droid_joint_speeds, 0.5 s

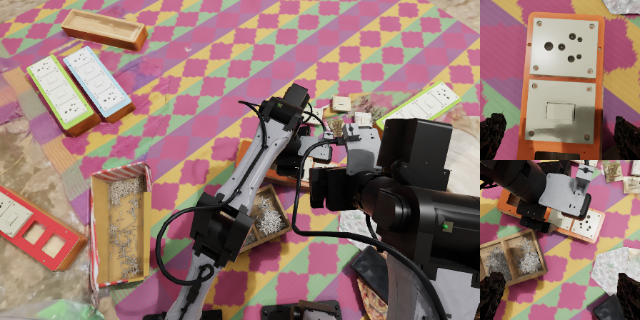R joints -14 78 98 -85 -6 -12, 275 -194 296, 44 1 -90, 0 -100 -1, 94. L joints -33 142 137 -76 28 73, 390 -188 96, -15 -47 -87, -95 30 0, 91. Camera 145 -1 764, 36 -3 -93, -7 -100 0

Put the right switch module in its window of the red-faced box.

[0.00, 0.00, 0.00, 0.00, 0.00, 0.00, 0.00, 0.00, 0.02, 0.03, -0.02, 0.00, 0.00, 0.03]
